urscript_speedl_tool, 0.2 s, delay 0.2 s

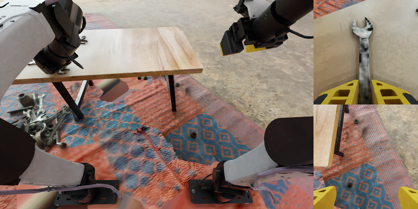R 233 187 376, -8 84 54, 98 -3 19, 66. L -345 252 390, -73 60 31, 40 0 92, 12. Camera 554, 1 75 66, 100 -1 0

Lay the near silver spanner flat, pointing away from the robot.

speedl(in_tool([0.062, -0.081, 0.033, 0.31, 0.37, -0.73]), a=5) # right
rq_move(79) # right
speedl(in_tool([0.070, 0.015, -0.090, -0.28, 0.19, 0.22]), a=5) # left
rq_move(255) # left
